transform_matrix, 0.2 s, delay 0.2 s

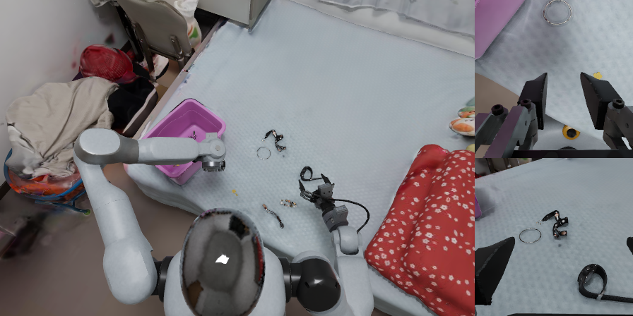R 408 -334 222, 91 27 -31, 28 -96 0, 98. L 449 64 179, 17 1 -98, 5 -100 0, 33. Camera -29 -13 1337, 42 -2 -91, 1 -100 2
right matrix: 0.300 0.278 0.912 0.408 0.085 -0.960 0.265 -0.334 0.950 -0.002 -0.312 0.222; gripper: 0.098
left matrix: 0.984 0.053 0.173 0.449 0.053 -0.999 0.006 0.064 0.173 0.003 -0.985 0.179; gripper: 0.033

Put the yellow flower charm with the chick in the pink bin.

left matrix: 0.972 0.161 0.173 0.426 0.159 -0.987 0.027 0.025 0.175 0.002 -0.985 0.130; gripper: 0.034
